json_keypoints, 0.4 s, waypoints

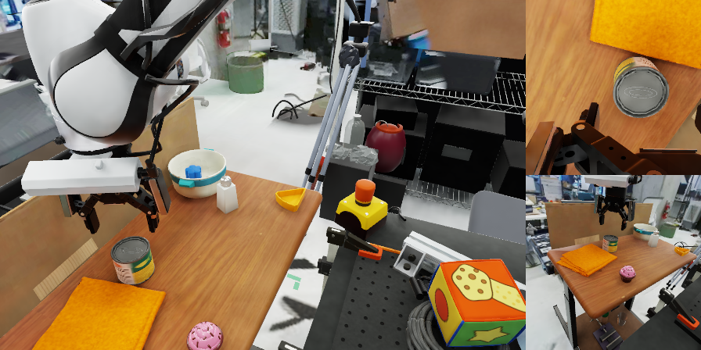R 653 107 101, 0 -1 -100, 89 46 0, 89. Camera 254 422 507, 36 -76 -55, -90 -43 0
{"arm": {"points": [652.8, 108.3, 220.7, 604.8, 82.3, 100.7, 702.0, 132.0, 100.7]}}

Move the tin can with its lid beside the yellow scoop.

{"arm": {"points": [654.1, 107.1, 151.2, 605.9, 81.9, 31.2, 702.5, 131.8, 31.2]}}
